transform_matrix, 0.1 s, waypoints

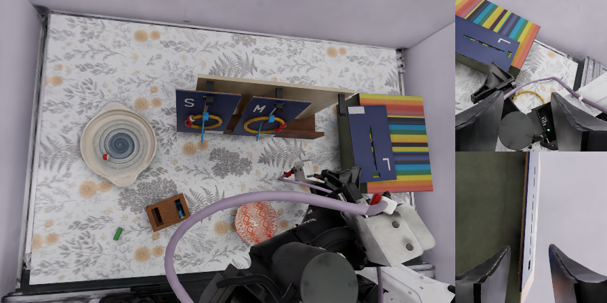R 345 -223 120, 85 -51 -11, 8 -8 99, 35. L 260 -59 361, 30 -95 -11, -90 -32 31, 44. Camera 315 218 702, 12 -19 -97, -1 -98 19
right matrix: 0.517 0.080 0.852 0.345 0.856 -0.079 -0.512 -0.223 0.026 0.994 -0.110 0.120; gripper: 0.035
left matrix: 0.329 -0.895 0.300 0.260 -0.005 -0.320 -0.947 -0.059 0.944 0.310 -0.110 0.361; gripper: 0.044

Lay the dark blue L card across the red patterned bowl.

right matrix: 0.496 0.078 0.865 0.348 0.868 -0.046 -0.494 -0.239 0.001 0.996 -0.091 0.111; gripper: 0.029
left matrix: 0.337 -0.892 0.302 0.260 -0.007 -0.323 -0.946 -0.059 0.941 0.317 -0.115 0.361; gripper: 0.045
